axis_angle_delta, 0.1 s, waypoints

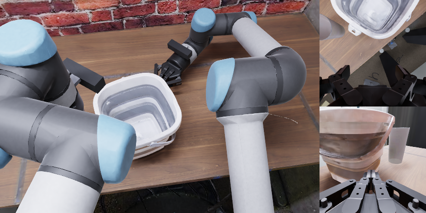R 612 30 91, -64 75 -17, 76 65 0, 1. L 333 241 324, 3 -4 -100, -66 -75 1, 85. Camera 22 110 875, 54 -9 -84, -16 -99 0

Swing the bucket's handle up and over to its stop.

right position: -2.2 2.6 0.1; rotation: -0.05 -0.88 0.46 0.7; gripper: 0.0
left position: 0.0 0.0 0.0
